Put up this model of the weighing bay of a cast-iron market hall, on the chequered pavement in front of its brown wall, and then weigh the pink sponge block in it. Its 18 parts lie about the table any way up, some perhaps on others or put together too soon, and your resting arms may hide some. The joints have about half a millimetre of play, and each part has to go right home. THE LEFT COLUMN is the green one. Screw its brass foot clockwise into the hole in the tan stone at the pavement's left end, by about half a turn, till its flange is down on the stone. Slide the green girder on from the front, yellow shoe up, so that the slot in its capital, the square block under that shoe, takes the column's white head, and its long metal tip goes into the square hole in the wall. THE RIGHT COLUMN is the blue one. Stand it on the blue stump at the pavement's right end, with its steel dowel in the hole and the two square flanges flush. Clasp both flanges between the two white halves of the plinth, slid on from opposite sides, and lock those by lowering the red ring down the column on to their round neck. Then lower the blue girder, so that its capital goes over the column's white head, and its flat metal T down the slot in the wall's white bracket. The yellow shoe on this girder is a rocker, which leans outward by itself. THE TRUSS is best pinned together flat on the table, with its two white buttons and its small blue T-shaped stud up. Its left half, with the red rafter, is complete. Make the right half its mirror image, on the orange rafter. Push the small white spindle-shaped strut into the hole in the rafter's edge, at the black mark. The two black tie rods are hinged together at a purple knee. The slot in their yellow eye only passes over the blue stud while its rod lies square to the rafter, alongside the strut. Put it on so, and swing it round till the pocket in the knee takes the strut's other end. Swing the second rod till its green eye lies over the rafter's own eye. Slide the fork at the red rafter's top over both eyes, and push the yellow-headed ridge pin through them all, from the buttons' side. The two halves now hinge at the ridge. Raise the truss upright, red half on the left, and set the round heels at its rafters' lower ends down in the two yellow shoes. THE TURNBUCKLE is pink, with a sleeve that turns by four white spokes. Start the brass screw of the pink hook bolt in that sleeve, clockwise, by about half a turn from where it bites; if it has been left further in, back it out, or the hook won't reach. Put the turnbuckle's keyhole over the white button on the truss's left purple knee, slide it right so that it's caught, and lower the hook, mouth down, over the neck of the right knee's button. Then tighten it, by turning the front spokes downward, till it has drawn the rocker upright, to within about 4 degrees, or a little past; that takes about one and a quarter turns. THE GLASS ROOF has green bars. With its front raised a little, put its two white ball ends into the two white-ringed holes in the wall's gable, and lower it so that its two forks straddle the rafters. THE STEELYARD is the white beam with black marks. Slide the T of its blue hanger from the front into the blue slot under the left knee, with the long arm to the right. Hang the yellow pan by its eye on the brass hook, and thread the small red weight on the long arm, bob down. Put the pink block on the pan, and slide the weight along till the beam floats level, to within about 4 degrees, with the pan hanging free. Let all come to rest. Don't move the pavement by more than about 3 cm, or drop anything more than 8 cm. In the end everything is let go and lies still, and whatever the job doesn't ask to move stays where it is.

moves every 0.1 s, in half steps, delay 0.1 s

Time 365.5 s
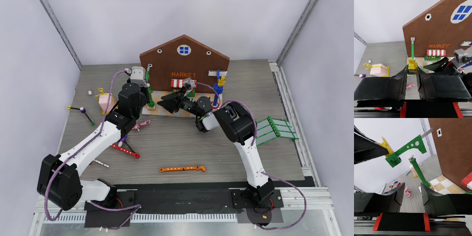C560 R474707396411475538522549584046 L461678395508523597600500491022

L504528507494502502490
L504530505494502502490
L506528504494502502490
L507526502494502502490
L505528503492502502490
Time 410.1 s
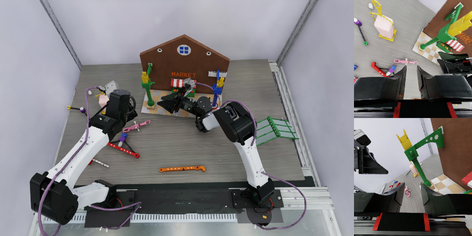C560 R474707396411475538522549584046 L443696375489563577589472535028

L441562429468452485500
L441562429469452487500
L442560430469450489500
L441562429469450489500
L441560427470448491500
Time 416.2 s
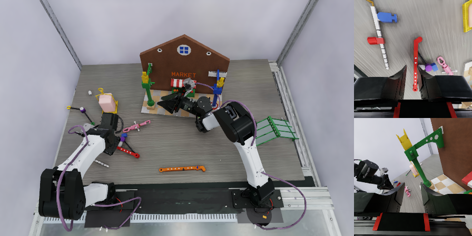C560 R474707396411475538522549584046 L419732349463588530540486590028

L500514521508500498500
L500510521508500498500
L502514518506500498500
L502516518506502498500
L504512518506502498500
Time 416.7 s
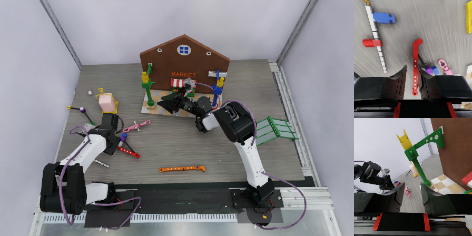C560 R474707396411475538522549584046 L418734351462588530540486591028

L503508516508502498500
L505502515508500498500
L504500513505500496500
L504498513505500496500
L504498513505500496500
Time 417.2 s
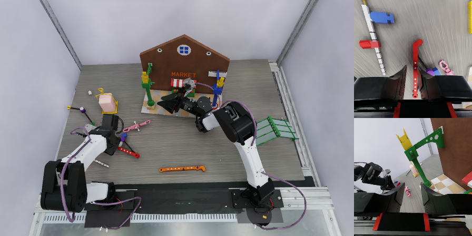C560 R474707396411475538522549584046 L418736351462587531540486590028

L506498513505500496500
L506498513505502496500
L506496513505502496500
L506496513505502496500
L508496512505500496500
L508498512505500496500
L508498512505500496500
L508498512505500496500
L508496512505500496500
L508496512505500496500
L508496512505500496500
L508496512505500496500
L508496512505500496500
L508496512505500496500
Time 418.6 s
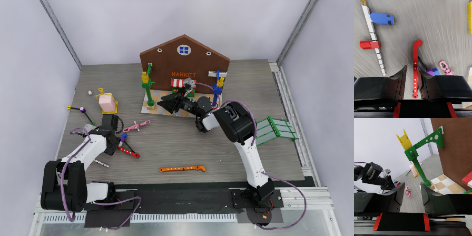C560 R474707396411475538522549584046 L418736351462587531540486590028

L507498510
L505498509
L504498507
L504498505
L504498505
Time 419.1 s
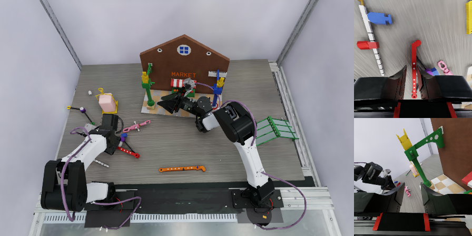C560 R474707396411475538522549584046 L418736352463587532540484590028

L504498505
L504498505
L504498505
L504498505
L503496503
L503496503
L501496504
L501496504
L501496502
L501496504
L501496504
L501496504
L501496504
L499496504
L499496504
L499496504
L501496504
L501494504
L501494504
L499494504
L499496504
L499496503
L501496502
L501496502
L501496502
L501496502
L501496502
L501496502
L499496503
L499496503
L499496503
L501496502
L501496502
L501496502
L500498500502500499471
L500498500502500499471
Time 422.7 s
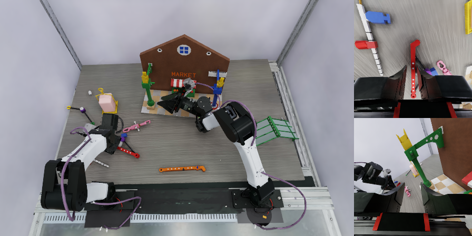C560 R474707396411475538522549584046 L418736352463587532540483590022

L500498500502500499483
L500498500500500500488
L502498499500500500488
L502498499500500500488
R524490490498508494500 L499498498
R550478480494518487500
R569468474493524483500
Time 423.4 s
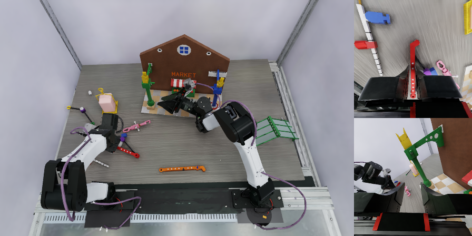C560 R475709395410478539523551583046 L418736353463587533540483590012

R580440481499530484500
R587432491503534482500
R588456493498534480500
R589474490495534477500
R589484488491534473500
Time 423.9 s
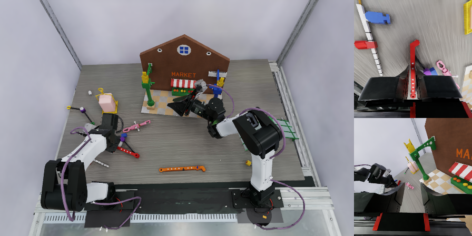C560 R489698388415487551539550577046 L418736353463587533540483590012

R586490487490534474500
R589488484489534472500
R593490483487536473500
R593498483487534473500
R594504480484534471500
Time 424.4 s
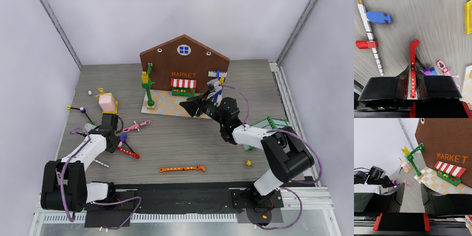C560 R504689383425497566557546568046 L418736352463587532540483590012

R596510480482534470500
R594518478479534469500
R599520474477532468500
R600526472476532466500
R598528473474530466500
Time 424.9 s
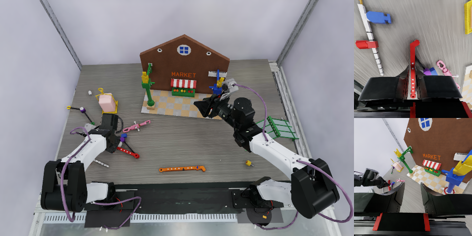C560 R519683378438509578574541554046 L418736352463587532540483590012

R598520473475528468500
R600512472477528468500
R598506473479526469500
R598508466478524469500
R598512464475522468500
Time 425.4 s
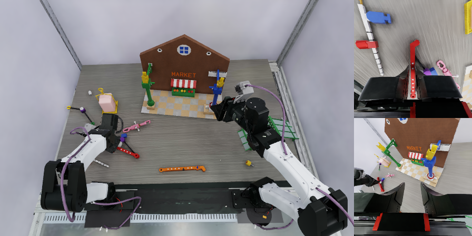C560 R536683372454527584587533537046 L418736352463587532540483590012

R596514465476520470500
R595512461475520468500
R596512459475520468500
R592510458476518470500
R593508457476518470500
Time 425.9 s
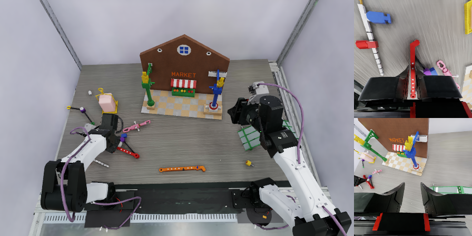C560 R553683366471543585595523521046 L418736352463587532540483590012

R593508455476518470500
R587506457476516472500
R562504465483510478500
R553504470486508482500
R546502473486506483500
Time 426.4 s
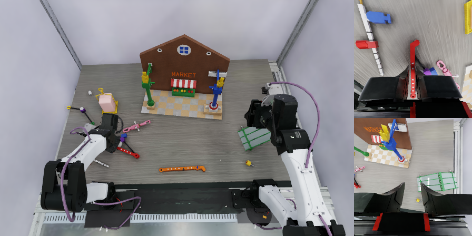C560 R568684360487556582599511508046 L418736352463587532540483590012

R547498476489508485500
R540494481491506486500
R532496483492504488500
R529496486493504490500
R528494489494504489500
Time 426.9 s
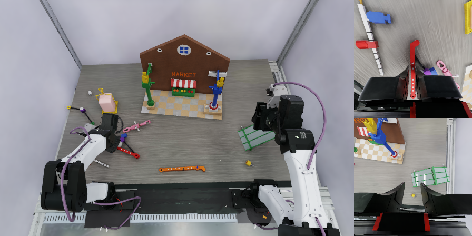C560 R575684356494562579600505504046 L418736352463587532540483590012

R526494490495504491500
R524496490495504491500
R525496492495504491500
R519494494496504493500
R514492498496502495500
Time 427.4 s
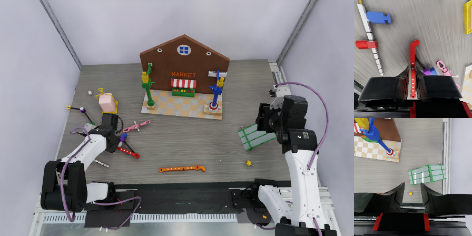C560 R578684355498564577600502502046 L418736352463587532540483590012

R510494499
R510494499
R508494499
R508494499
R506494500
R506494500
R506494500
R506494500
R506494500
R506494500
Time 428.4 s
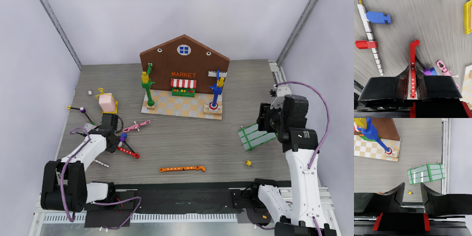C560 R579684354498565576600501501046 L418736352463587532540483590012

R506496500
R506498498
hold
hold
hold
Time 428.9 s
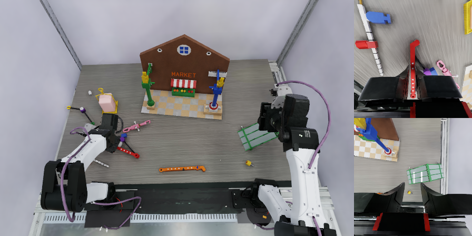C560 R580683354499565576600500501046 L418736352463587532540483590012

L500462500
L501422497
L510390499501502496490
L517380493497502490490
L542422480486506477490
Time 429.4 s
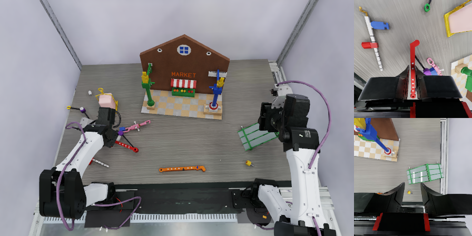C560 R580683354500565576600500501046 L419722356464585538539476589012

L563464473478510463490
L582492474473512454490
L592500479473512448490
L598496490476512445490
L601490495479512442490
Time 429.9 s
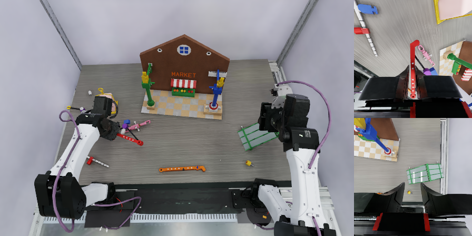C560 R580683354500565576600500501046 L429712357484592535538473589012

L604486496478512440490
L604484496478512440490
L606482495477510440490
L606478495474510439490
L606476497474510439490
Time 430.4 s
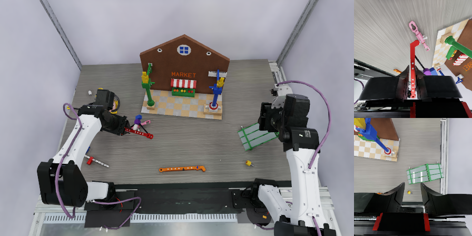C560 R580683354500565576600500501046 L444709360515595528533469589012

L606474497472510440490
L606472495472512438490
L608468495470512438490
L606466495470510438490
L606464495467510437490
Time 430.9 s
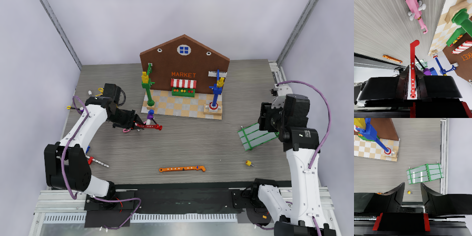C560 R580683354500565576600500501046 L460706362543589515527471592012

L604460498467510437490
L604456502467510437490
L580462500475508449490
L573460498476508453490
L566460496477508455490
